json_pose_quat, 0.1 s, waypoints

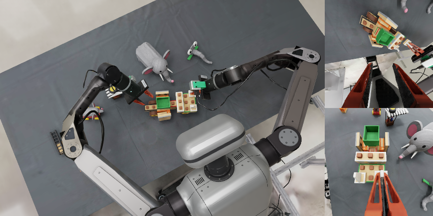R 349 -137 174, 26 59 -76, 91 -40 0, 5. L 400 75 267, -44 -36 -82, 13 -93 34, 42. Camera 151 139 1281, 18 -10 -98, -49 -87 0
{"right": {"position": [0.349, -0.137, 0.174], "rotation": [0.190, -0.787, -0.511, -0.288], "gripper": 0.005}, "left": {"position": [0.400, 0.075, 0.267], "rotation": [0.183, 0.955, 0.022, -0.234], "gripper": 0.042}}

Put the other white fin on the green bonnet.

{"right": {"position": [0.350, -0.137, 0.171], "rotation": [0.189, -0.787, -0.511, -0.290], "gripper": 0.000}, "left": {"rotation": [0.183, 0.954, 0.023, -0.235], "gripper": 0.044}}
